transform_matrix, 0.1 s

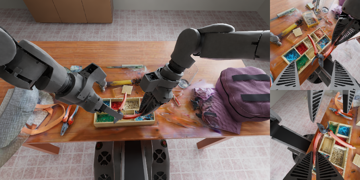R 425 -39 164, -28 39 -87, 92 38 -12, 9. L 430 98 202, 11 -37 -92, -66 -72 22, 119. Camera 188 22 742, 52 -5 -85, -4 -100 3
right matrix: -0.288 0.915 -0.281 0.425 0.835 0.384 0.395 -0.039 0.469 -0.121 -0.875 0.164; gripper: 0.009
left matrix: 0.745 -0.659 0.106 0.430 -0.584 -0.720 -0.375 0.098 0.323 0.217 -0.921 0.202; gripper: 0.119

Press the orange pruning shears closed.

right matrix: -0.288 0.915 -0.281 0.425 0.835 0.384 0.394 -0.039 0.469 -0.121 -0.875 0.164; gripper: 0.000
left matrix: 0.716 -0.691 0.099 0.434 -0.609 -0.688 -0.395 0.080 0.341 0.222 -0.914 0.206; gripper: 0.120
